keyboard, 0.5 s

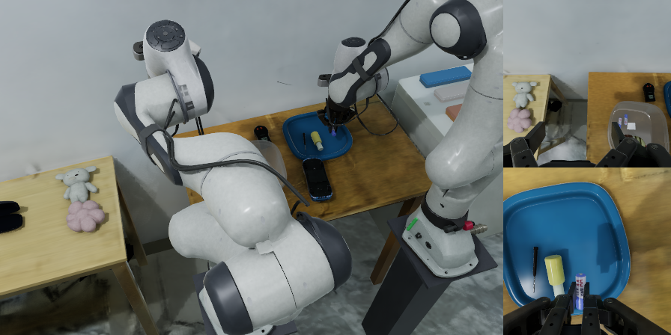R 282 1093 1092, -1 100 0, 99 1 13, 13. L -208 751 844, -15 87 48, 95 -1 31, 87. Camera 1164, 0 77 64, 100 0 0

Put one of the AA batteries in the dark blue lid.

R> d1 f29 s2 x13
